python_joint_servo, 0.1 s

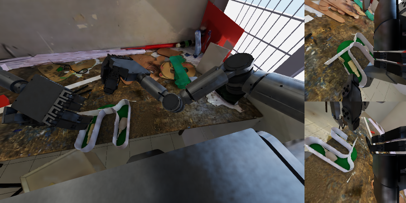R joints -13 98 146 79 -25 -72 -25, 409 85 236, -14 58 -80, -94 18 29, 64, tips -106 -39 150, -138 -107 152, -115 -126 153, -51 -80 42, -35 -101 41. L joints -154 -72 -84 57 61 132 81, 321 258 176, 28 -10 -95, -2 -99 10, 78, tips -109 43 150, -142 126 148, -119 145 148, -47 84 39, -29 104 41. Torso joints 96. Base. Head -14 52. Camera 34 -16 568, 59 -15 -79, -25 -97 0
right.servo_j([-0.229, 1.715, 2.543, 1.387, -0.442, -1.251, -0.440])
right.gripper.move(0.064)
right.move_thumb(-0.106, -0.039, 0.150)
right.move_index(-0.138, -0.107, 0.152)
right.move_middle(-0.115, -0.126, 0.153)
right.move_ring(-0.051, -0.080, 0.042)
right.move_little(-0.035, -0.101, 0.041)
left.servo_j([-2.688, -1.260, -1.470, 1.001, 1.056, 2.303, 1.412])
left.gripper.move(0.078)
left.move_thumb(-0.109, 0.043, 0.150)
left.move_index(-0.142, 0.126, 0.148)
left.move_middle(-0.119, 0.145, 0.148)
left.move_ring(-0.047, 0.084, 0.039)
left.move_little(-0.029, 0.104, 0.041)
torso.move(0.096)
base.move(0.000, 0.000, 0.000)
head.move(-0.251, 0.900)

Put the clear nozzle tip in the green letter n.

right.gripper.move(0.062)
right.move_thumb(-0.106, -0.040, 0.150)
right.move_middle(-0.114, -0.126, 0.153)
right.move_ring(-0.052, -0.080, 0.041)
left.gripper.move(0.077)
base.move(0.010, -0.001, 0.017)
head.move(-0.249, 0.898)
